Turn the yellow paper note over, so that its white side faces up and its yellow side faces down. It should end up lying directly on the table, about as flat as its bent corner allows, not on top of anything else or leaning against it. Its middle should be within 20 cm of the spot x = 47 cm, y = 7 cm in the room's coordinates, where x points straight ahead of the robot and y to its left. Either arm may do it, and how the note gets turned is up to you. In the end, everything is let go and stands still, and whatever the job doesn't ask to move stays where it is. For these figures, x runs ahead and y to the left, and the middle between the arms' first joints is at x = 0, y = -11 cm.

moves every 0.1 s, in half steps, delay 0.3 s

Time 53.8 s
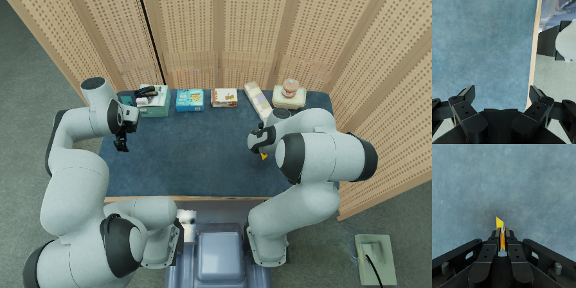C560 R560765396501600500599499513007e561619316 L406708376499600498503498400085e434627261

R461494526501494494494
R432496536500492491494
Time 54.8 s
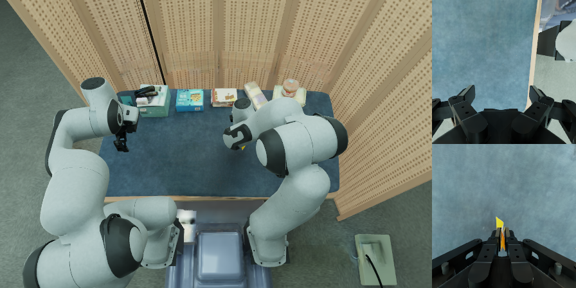C560 R533764409512599503596488524007e550621326 L406708376499600498503498400085e434627261

R458502523501496494494
R470500525501496494494
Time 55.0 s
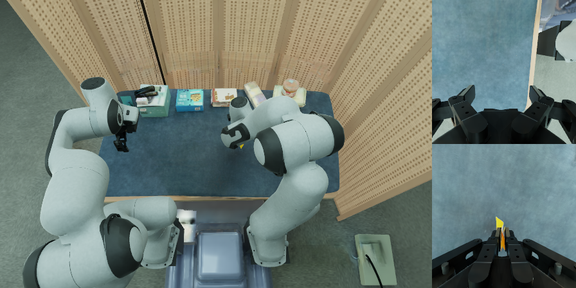C560 R531763412513599504596486526007e548622328 L406708376499600498503498400085e434627261

R462498527502494492494
R433498539503492490494
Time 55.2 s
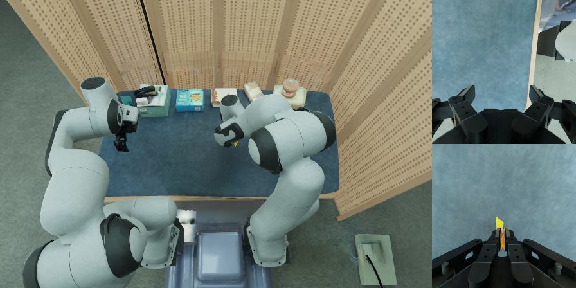C560 R523763415515599505594484529007e546623330 L406708376499600498503498400085e434627261

R455502523502496492494
R469502524502496492494
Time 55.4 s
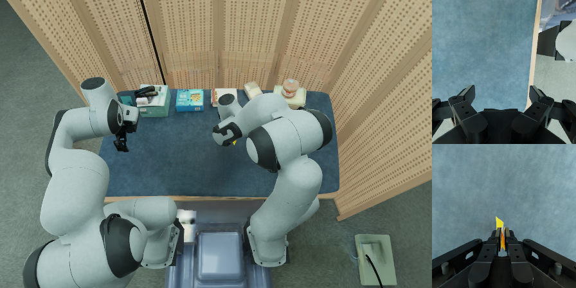C560 R521763417517598506594482530007e544624332 L406708376499600498503498400085e434627261

R463498530504492493494
R433498539505490491494
